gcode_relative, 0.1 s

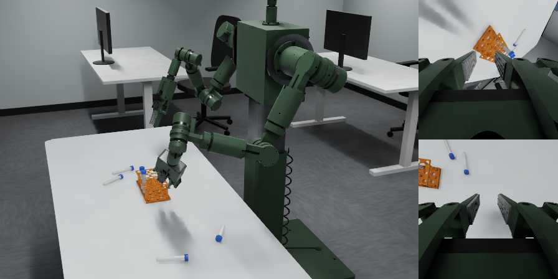R 467 -339 173, 39 7 -92, 16 -99 -1, 36. L 542 193 119, -4 -74 -67, 66 -52 54, 37. Base. Camera 895 1810 883, -29 -89 -34, -95 31 0

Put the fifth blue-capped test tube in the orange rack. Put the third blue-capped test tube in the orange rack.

T1 G91 G1 X12.4 Y12.4 Z-5.4 A0.1 B-0.8 C1.0 S38.8
T2 G91 G1 X-5.9 Y18.4 Z0.3 A0.8 B-5.4 C-6.2 S39.1
